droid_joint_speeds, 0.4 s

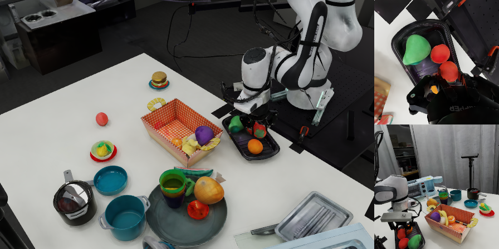R joints -11 3 11 -161 12 153 -58, 315 7 56, -19 10 -98, -71 67 21, 46. Camera 1099 473 878, -49 -55 -67, -75 66 1

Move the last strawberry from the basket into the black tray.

[0.01, 0.06, -0.01, 0.00, -0.01, 0.02, 0.00, 0.93]
